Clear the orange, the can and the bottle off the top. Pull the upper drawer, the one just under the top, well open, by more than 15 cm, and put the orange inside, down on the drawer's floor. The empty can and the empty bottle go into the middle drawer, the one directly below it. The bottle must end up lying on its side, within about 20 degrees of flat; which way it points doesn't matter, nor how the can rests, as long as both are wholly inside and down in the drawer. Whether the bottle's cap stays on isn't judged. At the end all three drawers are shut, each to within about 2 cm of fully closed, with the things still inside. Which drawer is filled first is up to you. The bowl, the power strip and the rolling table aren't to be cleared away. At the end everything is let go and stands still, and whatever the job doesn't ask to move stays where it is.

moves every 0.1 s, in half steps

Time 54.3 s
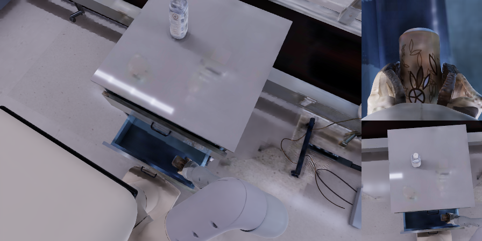C573 R505783274464588530448508415062e544628238

R499502503500498500527
R499500503500498500522
R498500501500500500505
hold
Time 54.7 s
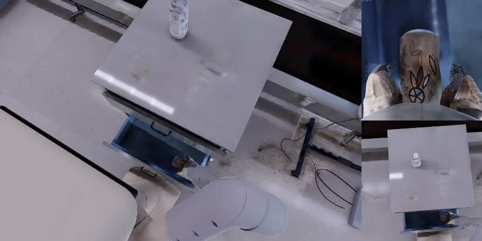C573 R505783274464588530448508415086e543627237

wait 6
R500476500
R499452498
R501416497
R502394496
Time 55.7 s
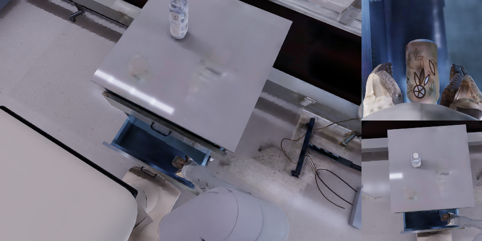C573 R503771273463588529448507415086e536618230

R507380496508490493500
R506376494514482489500
R506376490520478486505
R507376491521474485505
